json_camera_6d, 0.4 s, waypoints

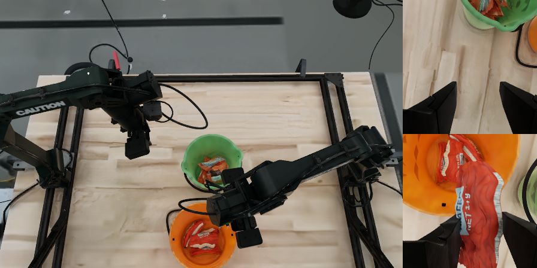R 76 197 840, -23 41 88, -21 -91 36, 33. L -140 6 876, 31 45 84, 17 84 -51, 36. Camera 1040, 0 -39 -92
{"right": {"position": [0.076, 0.197, 0.840], "rotation": [-0.950, 0.100, -0.296, -0.209, -0.908, 0.364], "gripper": 0.033}, "left": {"position": [-0.140, 0.006, 0.876], "rotation": [0.936, -0.298, -0.185, 0.167, 0.843, -0.511], "gripper": 0.036}}

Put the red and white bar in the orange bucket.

{"right": {"position": [0.029, 0.252, 0.880], "rotation": [-0.929, 0.216, -0.302, -0.322, -0.874, 0.364], "gripper": 0.000}, "left": {"position": [-0.140, 0.006, 0.876], "rotation": [0.936, -0.298, -0.186, 0.167, 0.843, -0.511], "gripper": 0.036}}
